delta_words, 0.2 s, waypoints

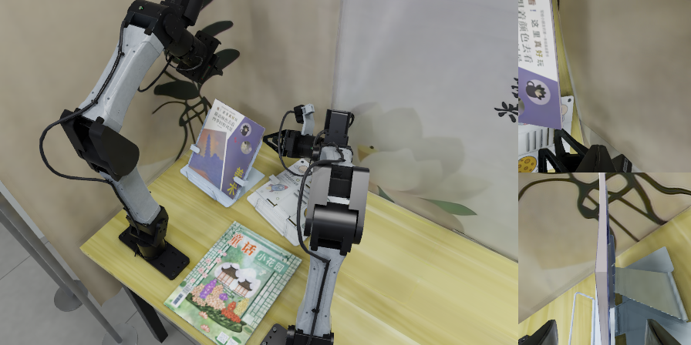R 34 719 730, -84 24 49, 52 62 58, 45. L -100 543 780, 41 79 46, 52 -62 59, 0. Camera 896, 0 76 65, 100 0 0

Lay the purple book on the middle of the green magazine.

R left 18 up 5 away 18 cw 1 open 1 L right 0 tipaway 0
